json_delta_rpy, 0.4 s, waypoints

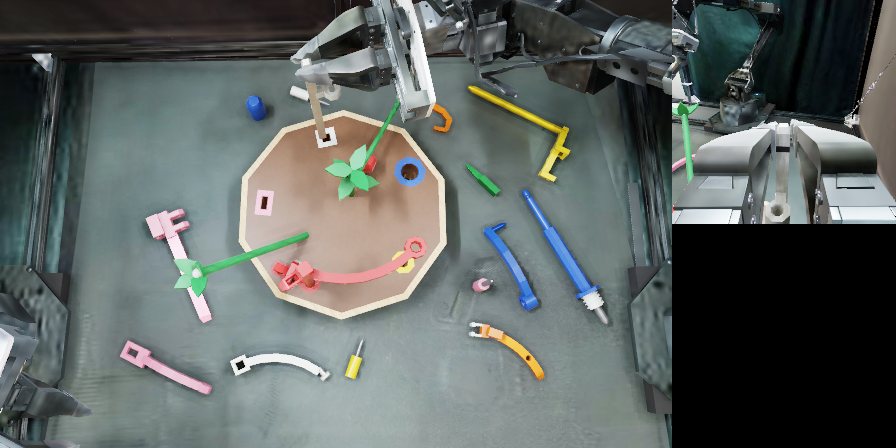R 261 38 262, -22 98 1, 98 22 3, 9. L -75 250 223, -20 -49 -85, 93 -37 -1, 24. Camera 2 5 718, 22 1 -98, -1 -100 -1

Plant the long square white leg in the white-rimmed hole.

{"right": {"position": {"x": 9.1, "y": -5.4, "z": -7.8}, "rotation": {"roll": 0.6, "pitch": 0.5, "yaw": -0.6}, "grip": 0.00}, "left": {"position": {"x": -0.6, "y": -2.6, "z": -10.9}, "rotation": {"roll": 2.1, "pitch": -0.7, "yaw": -0.2}, "grip": 0.38}}
